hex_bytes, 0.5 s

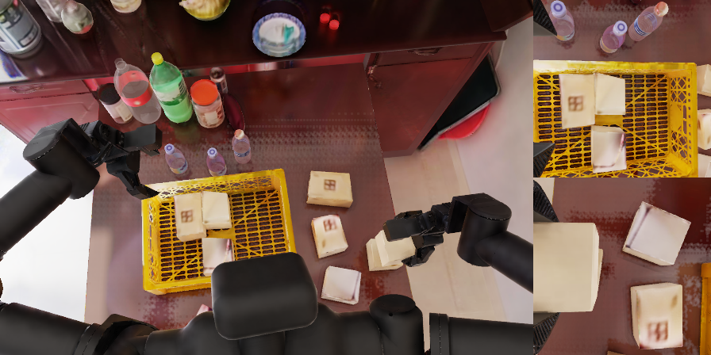R 346 1129 242, -18 98 -5, -18 1 98, 87. L -294 982 391, 34 94 3, 9 0 -100, 103. Camera 1313, -2 93 37, 100 2 0

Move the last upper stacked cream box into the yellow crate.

8AD80D3F77F87FA7FE38080080080080080080000E
